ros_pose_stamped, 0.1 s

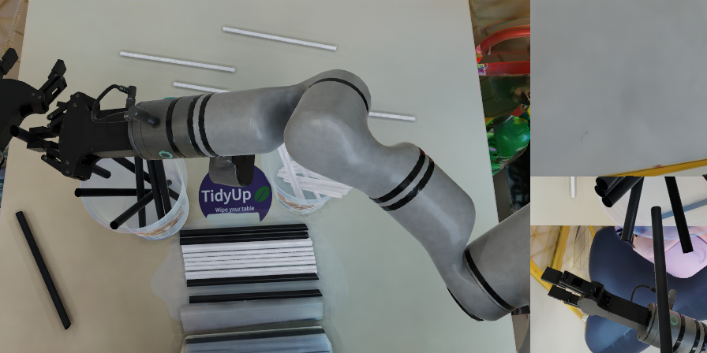R 373 258 307, 10 91 -41, -99 7 -9, 10. L 517 326 203, 93 -26 -26, -27 -96 1, 64. Camera 167 23 849, 29 0 -96, -1 -100 0
right_pose: {position: {x: 0.3734, y: 0.2576, z: 0.3073}, orientation: {x: -0.590, y: 0.596, z: 0.344, w: 0.422}}
right_gripper: {position: 0.0104}
left_pose: {position: {x: 0.5170, y: 0.3264, z: 0.2029}, orientation: {x: 0.788, y: -0.103, z: 0.601, w: 0.086}}
left_gripper: {position: 0.0642}

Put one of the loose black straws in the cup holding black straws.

right_pose: {position: {x: 0.3728, y: 0.2555, z: 0.2875}, orientation: {x: -0.587, y: 0.598, z: 0.348, w: 0.420}}
right_gripper: {position: 0.0066}
